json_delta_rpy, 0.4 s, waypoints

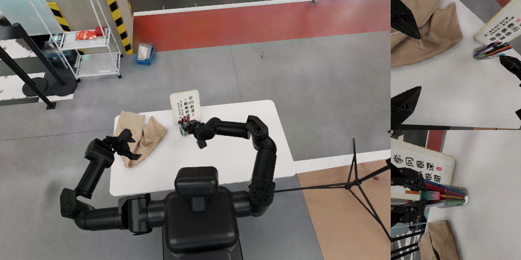R 592 21 157, 62 26 -74, -40 92 -1, 20. L 445 312 169, 22 -53 -82, -93 -38 0, 95. Camera -156 10 1437, 48 -3 -88, -11 -99 -2

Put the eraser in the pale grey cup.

{"right": {"position": {"x": 0.4, "y": -0.4, "z": -13.5}, "rotation": {"roll": 0.3, "pitch": -0.1, "yaw": 0.0}, "grip": 0.16}, "left": {"position": {"x": 0.1, "y": -0.1, "z": 0.1}}}
